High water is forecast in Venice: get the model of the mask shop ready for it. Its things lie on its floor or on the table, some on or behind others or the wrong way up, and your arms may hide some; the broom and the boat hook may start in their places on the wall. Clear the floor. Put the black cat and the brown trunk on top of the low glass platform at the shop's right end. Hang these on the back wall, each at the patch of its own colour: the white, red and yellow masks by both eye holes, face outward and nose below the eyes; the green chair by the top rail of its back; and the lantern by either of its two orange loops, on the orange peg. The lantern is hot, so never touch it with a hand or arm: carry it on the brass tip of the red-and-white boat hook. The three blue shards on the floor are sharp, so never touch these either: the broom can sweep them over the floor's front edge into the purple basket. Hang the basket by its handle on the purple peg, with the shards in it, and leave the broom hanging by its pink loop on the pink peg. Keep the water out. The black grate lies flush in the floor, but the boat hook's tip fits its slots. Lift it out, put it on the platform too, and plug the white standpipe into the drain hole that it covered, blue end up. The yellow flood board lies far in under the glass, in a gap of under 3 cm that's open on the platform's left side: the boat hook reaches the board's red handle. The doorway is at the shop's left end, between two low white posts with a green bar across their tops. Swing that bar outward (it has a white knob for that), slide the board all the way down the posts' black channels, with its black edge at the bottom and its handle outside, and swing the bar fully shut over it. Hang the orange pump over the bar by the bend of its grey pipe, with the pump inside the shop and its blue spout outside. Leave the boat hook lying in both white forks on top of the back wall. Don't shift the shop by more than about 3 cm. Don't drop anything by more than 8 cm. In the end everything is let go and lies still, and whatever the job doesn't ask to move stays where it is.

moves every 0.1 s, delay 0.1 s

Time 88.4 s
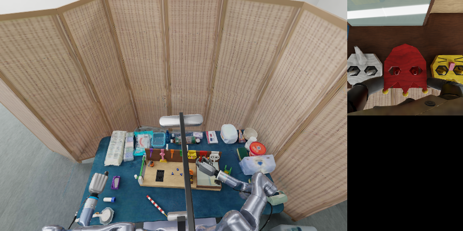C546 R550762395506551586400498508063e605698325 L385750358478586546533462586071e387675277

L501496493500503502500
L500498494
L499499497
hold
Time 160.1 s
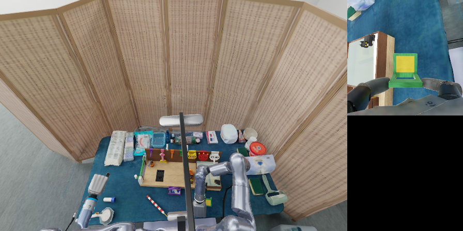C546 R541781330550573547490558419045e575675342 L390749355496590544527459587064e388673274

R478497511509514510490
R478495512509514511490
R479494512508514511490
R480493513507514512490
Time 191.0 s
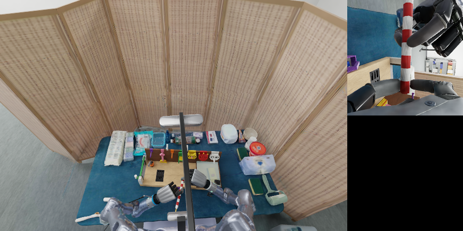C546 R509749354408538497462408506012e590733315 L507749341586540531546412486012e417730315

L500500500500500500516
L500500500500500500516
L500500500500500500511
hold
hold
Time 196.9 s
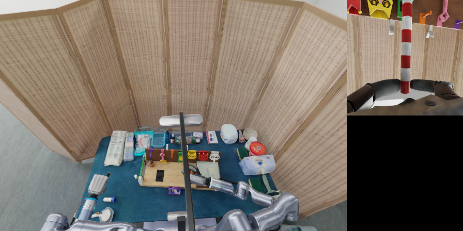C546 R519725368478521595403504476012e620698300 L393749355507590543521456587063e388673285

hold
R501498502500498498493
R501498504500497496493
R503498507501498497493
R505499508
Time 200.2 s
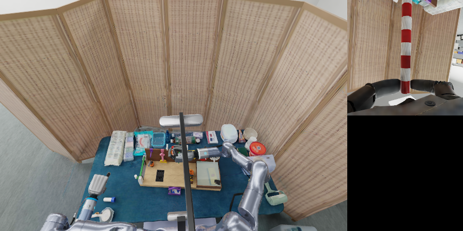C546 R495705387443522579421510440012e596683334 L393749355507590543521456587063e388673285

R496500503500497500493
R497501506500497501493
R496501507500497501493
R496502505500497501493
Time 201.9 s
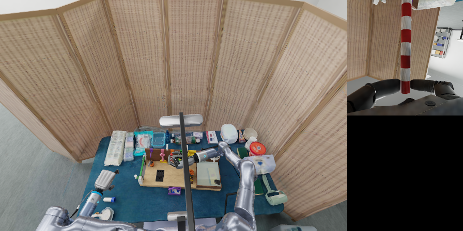C546 R493713379428514568434514426012e588692339 L407745357523592532527463589063e392662288

R503518473506491500493 L528495501493508494500
R503517473506492501493 L528497501492508493496
R503518470506491501493 L530497501492508493500
R503517473505491500493 L527498501493507495500
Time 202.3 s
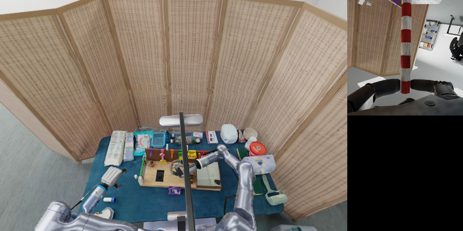C546 R494720367418505557445521419012e587697339 L421743357538591516533471590063e396656291

R502514477505492500493 L529498502493508494494
R502514478505493501493 L533499503491509493494
R502512481503494501493 L527500504493508495500
R502510485502496500493 L527501504494508495490
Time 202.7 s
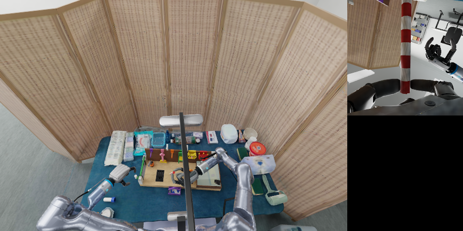C546 R495726357412500548454527415012e586700339 L434743359549587501540477588060e399654295

R502508487503496500493 L531503503492509493490
R501507489502497500493 L529502503493508494500
R501504495 L528504504494508494491
L532505504493509493491
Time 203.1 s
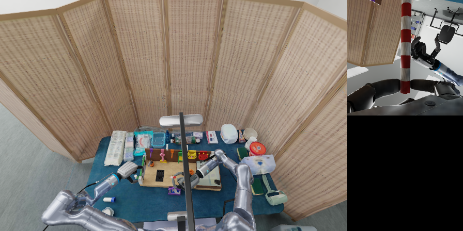C546 R496729352410498543458529414012e586701338 L446743360557581486548481586046e400655300

L529505504493508494500
L529505505493508494493
L532507505492509493492
L530507504494508494500
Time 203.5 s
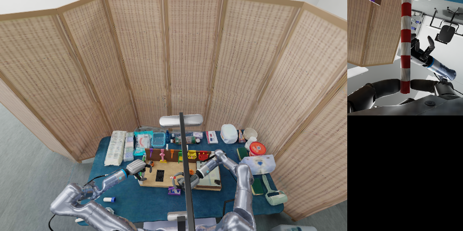C546 R496729352410498543458529414012e586701338 L459745362563572470556485582034e401660308

L529508504494508494500
L532508503492509493500
L529507503494508494500
L529507503493508493500
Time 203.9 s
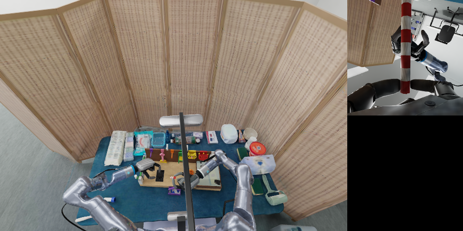C546 R496729352410498543458529414011e586701338 L471747364566561456563487577032e405668318

L530507502492508493500
L527507501494508494500
L521505498495507495500
L516503497496506496500
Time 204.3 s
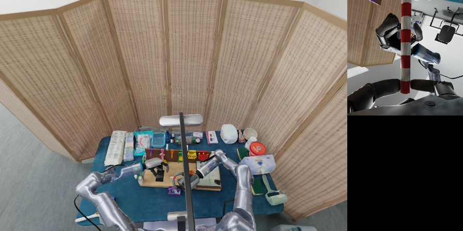C546 R496729352410498543458529414011e586701338 L483749365566548443570488571032e410677326

L513502497496505496500
L510502498497503497500
L506502498498502499500
L504500497498502499500
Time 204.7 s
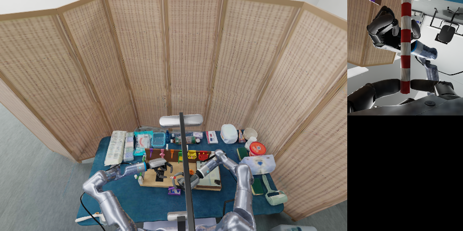C546 R496729352410498543458529414011e586702338 L488750364566542437573487567032e413681330

L504499496499502498500
L505499495498503498500
L505499495498503499500
L504499496499502499500
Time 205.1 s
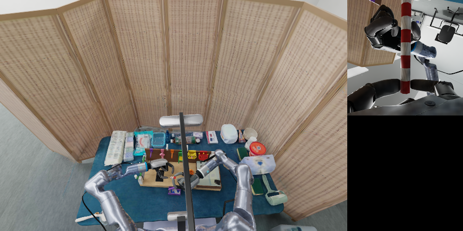C546 R496729352410498544458529414011e586702338 L490749363565538434574487566032e414683331

L502500497
hold
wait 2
L503497494
L507493489500502501500
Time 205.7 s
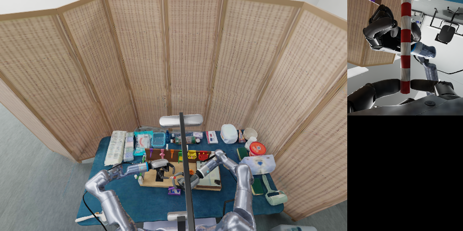C546 R496729352410498544458529414011e586702338 L491748362564537433575487565032e414682331

L508490489
L507491490501502500500
L506493491
L506493493
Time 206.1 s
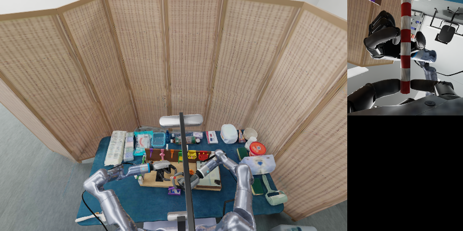C546 R496729352410498544458529414011e586702338 L494746358562538432577488563032e414679331

L503496496
L501498499
hold
hold
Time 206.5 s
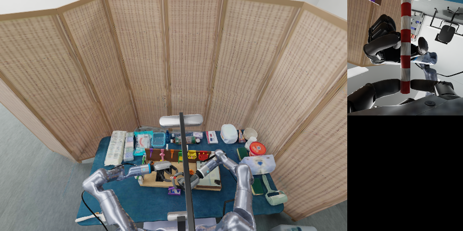C546 R496729352410498544458529414011e586702338 L495744356562538431577487562032e414677330

L500500501500499500469
L500500501500499500469
L500499500499500500492
L500499500500500500492
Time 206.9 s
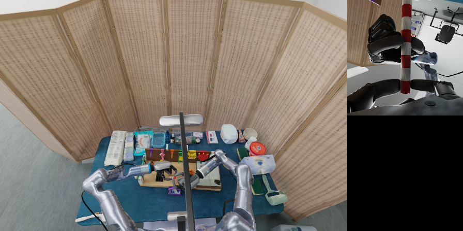C546 R496729352410498543458529414011e586702338 L495744356562538431577488563012e414677330

L500500500500500500492
hold
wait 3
R499500500500500500517
R499500500500500500517
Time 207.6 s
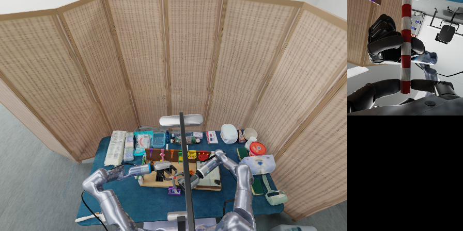C546 R496729352410498543458529414011e586702338 L495744356562538431577488563012e414677330

R500500500500500500510
hold
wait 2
R504491494
R508483489
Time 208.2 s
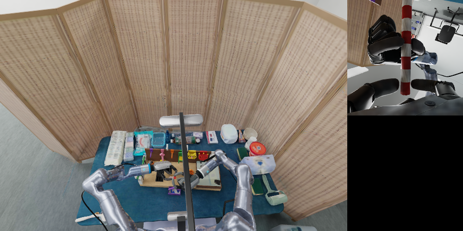C546 R497729351410498543458529414017e587701338 L496744356562538431577488563012e414677330

R510479489502500499500
R510480490504501498500
R512484494509502494500
R514488498512502490500
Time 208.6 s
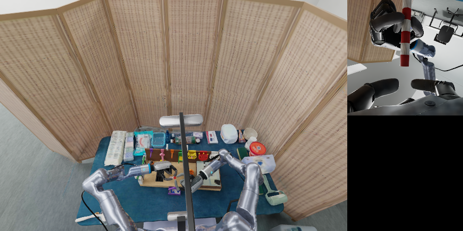C546 R500722347410498543459532415017e594693335 L495744356562538431577488563012e414677330

R517493504515502489500
R519497508516502488500
R520502512516502488500 L509498503498497499492
R520503514516502488500 L517497506496494498492
